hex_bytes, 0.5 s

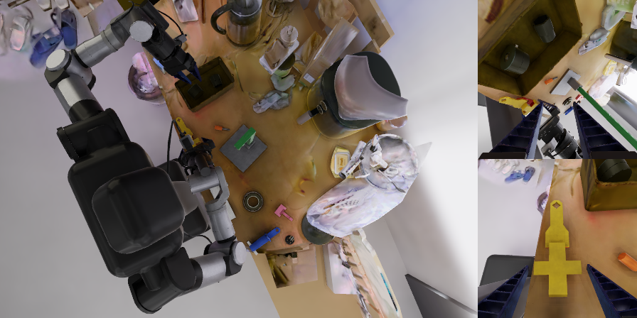R -182 1304 142, -33 77 55, 86 0 51, 89. L -157 1164 366, 53 76 -36, 83 -56 5, 48. Camera 1347, 1 100 6, 100 -1 0

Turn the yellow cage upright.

8087FE83A800800800214800800800800800800866
